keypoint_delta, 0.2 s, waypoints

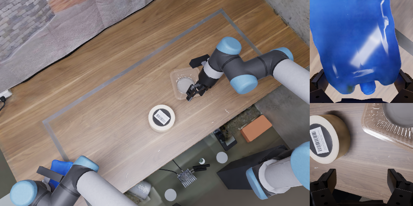R 168 1113 370, -30 90 -32, 77 43 47, 65. L -391 1156 -15, -1 100 0, 93 0 -37, 83. Camera 1252, 0 96 29, 100 0 0

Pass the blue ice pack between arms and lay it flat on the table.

R503491548466435465447483454 L500500500464500515537500486
